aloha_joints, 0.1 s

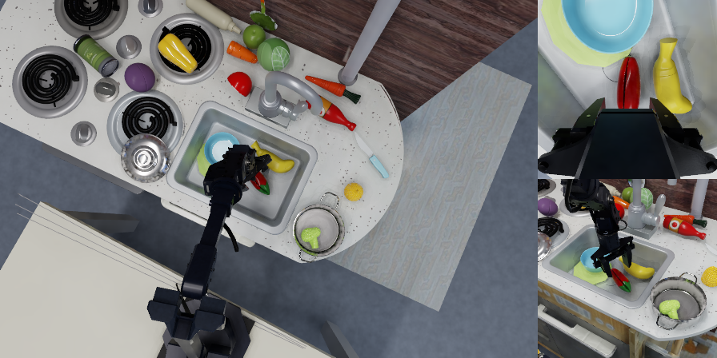R joints 15 24 22 -10 46 -43, 314 57 64, 3 -13 -99, 90 -42 8, 44. Camera 243 -9 905, 10 4 -99, 43 -90 0
[0.255, 0.410, 0.380, -0.169, 0.806, -0.755, 0.79]

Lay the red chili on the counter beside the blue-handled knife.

[0.248, 0.407, 0.374, -0.173, 0.810, -0.757, 0.76]
